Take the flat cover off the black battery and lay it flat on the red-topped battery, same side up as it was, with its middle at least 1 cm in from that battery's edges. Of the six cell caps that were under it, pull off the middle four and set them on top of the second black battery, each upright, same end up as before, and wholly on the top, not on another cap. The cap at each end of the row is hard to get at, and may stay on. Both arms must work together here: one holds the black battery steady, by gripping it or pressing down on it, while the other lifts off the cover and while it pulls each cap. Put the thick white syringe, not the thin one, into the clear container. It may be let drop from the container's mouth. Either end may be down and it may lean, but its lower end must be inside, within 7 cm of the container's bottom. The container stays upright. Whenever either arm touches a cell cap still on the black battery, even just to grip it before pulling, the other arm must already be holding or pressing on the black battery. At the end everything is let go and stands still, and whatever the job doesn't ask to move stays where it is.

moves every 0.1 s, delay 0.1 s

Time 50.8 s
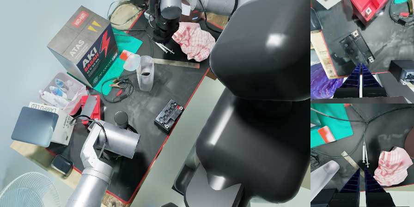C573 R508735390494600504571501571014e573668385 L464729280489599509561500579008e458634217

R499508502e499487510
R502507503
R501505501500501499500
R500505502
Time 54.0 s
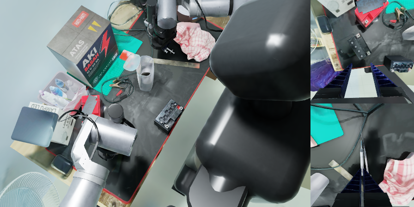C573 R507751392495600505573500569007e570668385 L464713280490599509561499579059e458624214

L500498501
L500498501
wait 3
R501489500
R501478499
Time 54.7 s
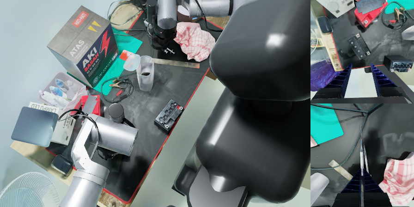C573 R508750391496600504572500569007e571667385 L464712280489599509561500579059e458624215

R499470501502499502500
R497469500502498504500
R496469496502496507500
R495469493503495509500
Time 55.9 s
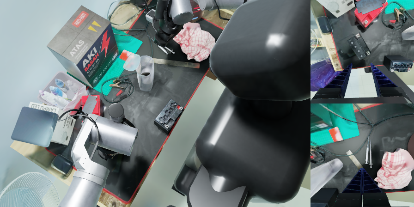C573 R506732386482598507566507574004e579663389 L464712280489599509561500579059e458624215

R499499503
R501509506500502497514
R502520509499504494514
R503526508498504493507
R502524508498504493500
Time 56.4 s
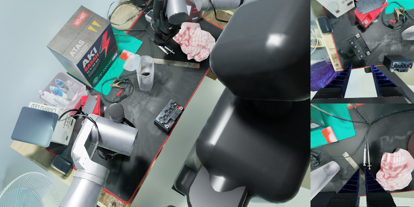C573 R507737389488599507569504572016e576664388 L464712280489599509561500579059e458624215

R501517506499503495500
R500514503500502497500
R500514502
R500510500
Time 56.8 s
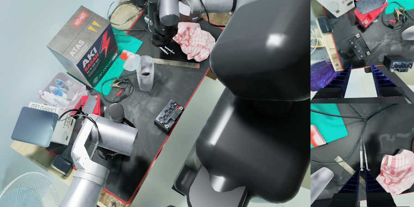C573 R508744391494600506572500569017e572666387 L464712280489599509561500579059e458624215

R500508500
R500508499
R500508499499500499500
R500507500
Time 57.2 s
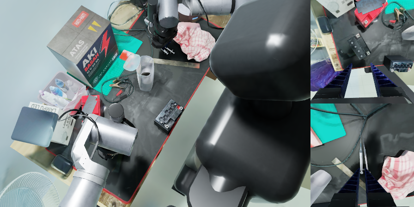C573 R508748392495600506573500569017e571667386 L464712280489599509561500579059e458624215

R499505499
R499505499
R499506499
R499505499
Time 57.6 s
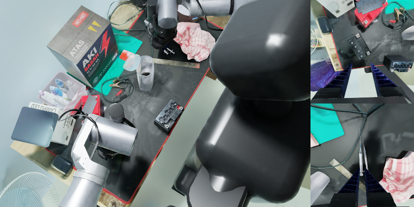C573 R508750392495600505573500569017e571667385 L464712280489599509561500579059e458624215

R500503499500500500489
R500501499500500500489
hold
hold
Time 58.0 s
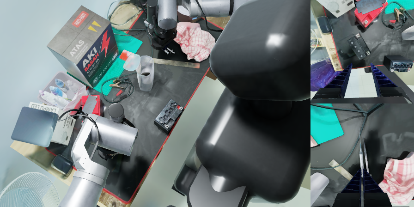C573 R507751392495600505573500569007e571667385 L464712280489599509561500579059e458624215

hold
hold
R500500499500500500505
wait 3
R500500500500500500514
R500500500500500500508
hold
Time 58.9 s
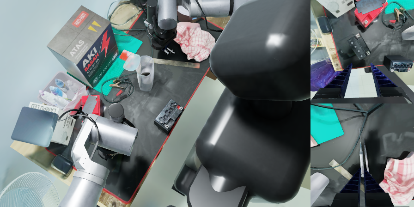C573 R507751392495600505573500569017e571668385 L464712280489599509561500579059e458624215

hold
hold
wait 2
R501502499500498500500
R502503497500497500500
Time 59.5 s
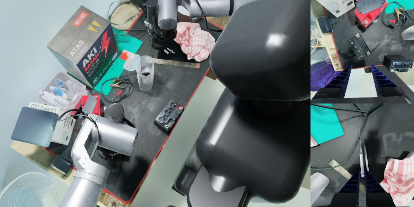C573 R508751392495600505572500569015e571668385 L464712280489599509561500579059e458624215

R502502498
R501501500500499500491
R501501500500500500491
hold
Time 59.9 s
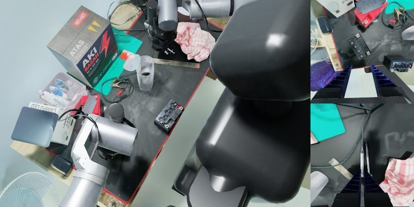C573 R508751391495600505571500571007e571668385 L464712280489599509561500579059e458624215

hold
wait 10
R502489500
R502478500
R498470499501499502500
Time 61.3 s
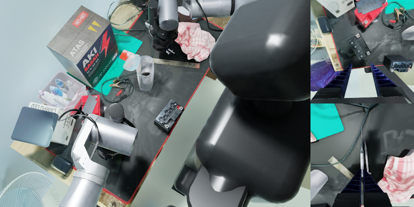C573 R509748390496600505571499570007e573667386 L464712280489599509561500579059e458624215

R496468497501498504505
R495468493502495507500
R494469491503494509500
R492470486504492512500
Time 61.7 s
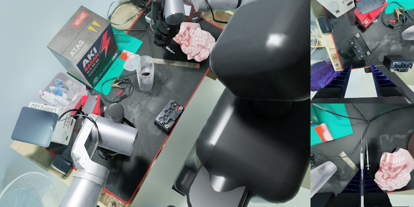C573 R508737388489599507568502574007e577663388 L464712280489599509561500579059e458624215

R491471485505491515500
R491473483505490516500
R491475483505489516500
R491476483505490515500
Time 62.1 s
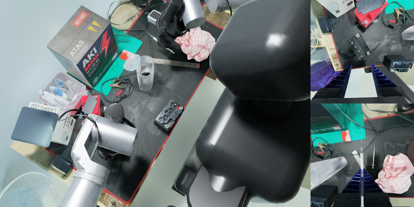C573 R504724381464593511554511584007e588661390 L464712280489599509561500579059e458624215

R491477484505490515500
R491477483505490516500
R492479483505490515500
R492480483505490515500
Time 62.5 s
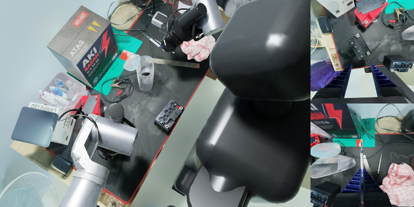C573 R500715374443582511538515591007e599659388 L464712280489599509561500579059e458624215

R492481484505490515500
R493483483505490515500
R493484483505490515500
R493486483505490514500
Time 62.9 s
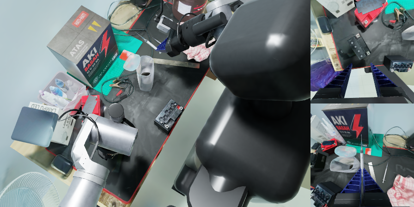C573 R496708367425566507521514597007e609658385 L464712280489599509561500579059e458624215

R493487484505490514500
R493489483504490515500
R493490483504491515500e519507482
R494492484504491514500
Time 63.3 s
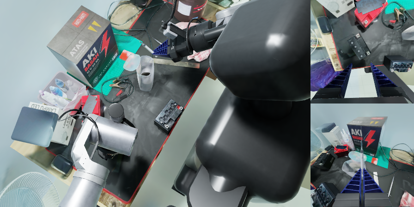C573 R493703361412547499503509600007e617659379 L464712280489599509561500579059e458624215

R493491484504491514500
R493496485504491514500
R493501485504491514500
R496510492503495508500
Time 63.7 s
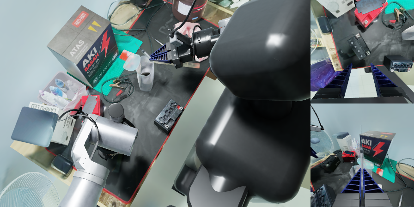C573 R490700353404527488487501599007e621662374 L464712280489599509561500579059e458624215

R499513498501498503500
R499510499
R499506500
R499504500
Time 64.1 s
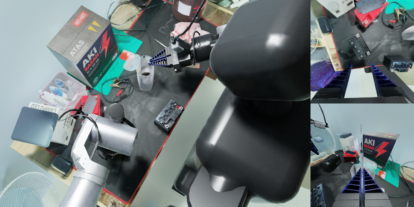C573 R490705353404525486486500599007e621665371 L464712280489599509561500579059e458624215

R499504500
R499504500
R498505500
R498505500
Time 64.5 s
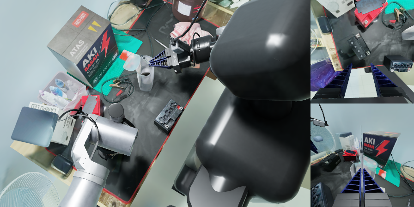C573 R490707353404525486486500599007e620666370 L464712280489599509561500579059e458624215

R499504501
hold
hold
R498498500
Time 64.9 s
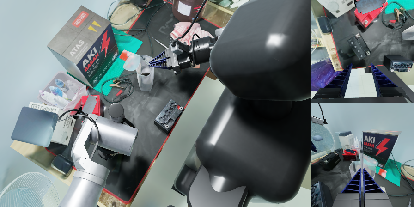C573 R490708353404525486486500599007e620666370 L464712280489599509561500579059e458624215

R499498500
R499499500
hold
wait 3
R500500500500500500528
